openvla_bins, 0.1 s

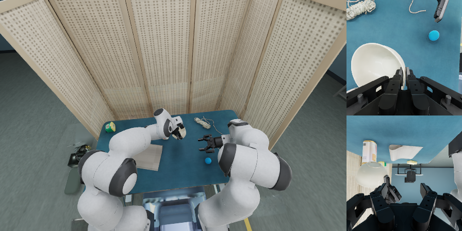R 195 211 985, -94 19 27, -2 78 -62, 66. L 57 166 1045, 45 57 69, 26 65 -72, 5. Camera 1123, -3 -64 -77

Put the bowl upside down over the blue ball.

119 124 127 128 120 136 197 120 129 120 132 138 120 1
